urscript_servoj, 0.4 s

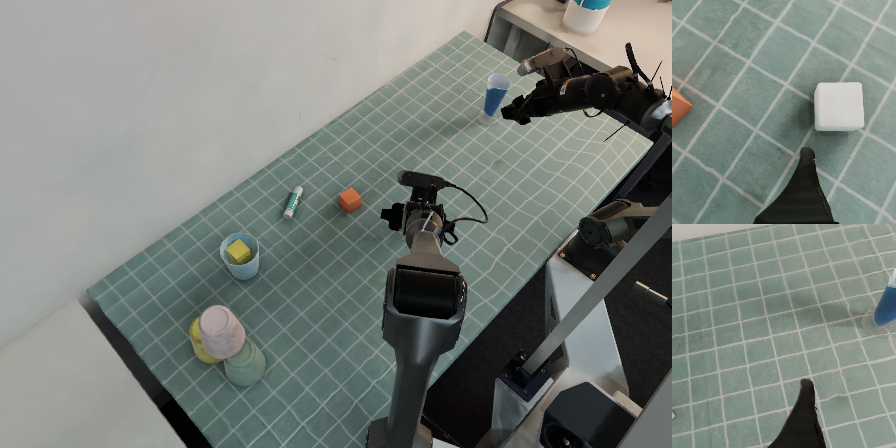R joints -16 56 -42 6 39 -7, 270 -354 213, 63 -13 -76, -21 -98 0, 60. L joints -53 111 -69 1 18 2, 283 -83 61, 30 -45 -84, -84 -54 -1, 56. Camera -30 456 985, 39 -38 -84, -69 -72 0
servoj([-0.2756, 0.9729, -0.7387, 0.1101, 0.6762, -0.1274]) # right
rq_move(103) # right
servoj([-0.9192, 1.9368, -1.1956, 0.0131, 0.3068, 0.0432]) # left
rq_move(113) # left

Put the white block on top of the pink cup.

rq_move(102) # right
servoj([-0.9121, 2.1154, -1.3372, 0.0023, 0.2592, 0.0570]) # left
rq_move(112) # left
